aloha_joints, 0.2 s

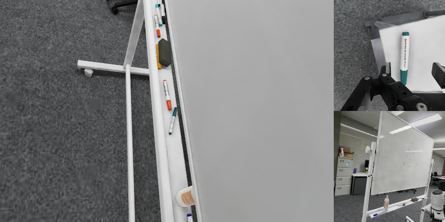R joints 44 -17 31 -165 9 137 -104, 94 264 86, -4 -24 -97, -18 -95 25, 66. Camera 838 514 708, -32 -45 -84, -95 10 31
[0.763, -0.291, 0.541, -2.877, 0.153, 2.395, -1.823, 0.70]

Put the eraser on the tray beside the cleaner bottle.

[0.765, -0.298, 0.540, -2.880, 0.155, 2.394, -1.825, 0.70]
